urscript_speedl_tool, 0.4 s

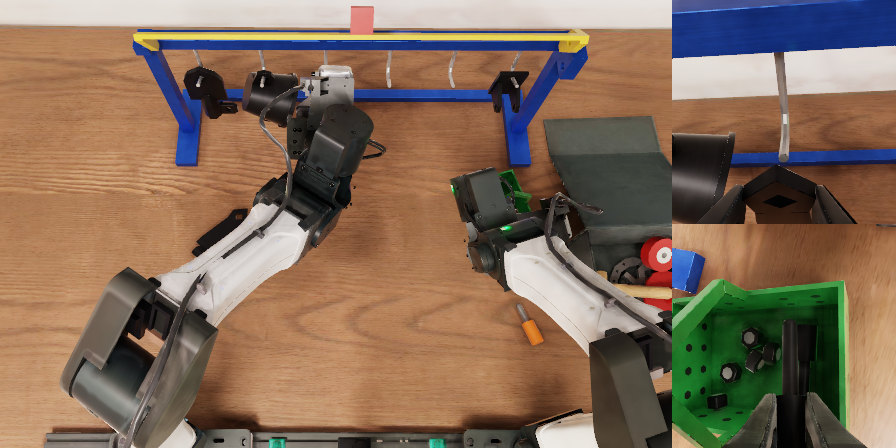R 265 829 288, 36 83 43, 29 34 -90, 15. L -13 691 429, -3 38 92, 100 6 1, 31. Camera 898, 0 94 34, 100 0 0

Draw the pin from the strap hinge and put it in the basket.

speedl(in_tool([-0.001, 0.002, 0.001, 0.00, 0.00, 0.01]), a=5) # right
rq_move(255) # right
speedl(in_tool([-0.002, 0.001, 0.000, 0.00, -0.01, 0.01]), a=5) # left
rq_move(255) # left
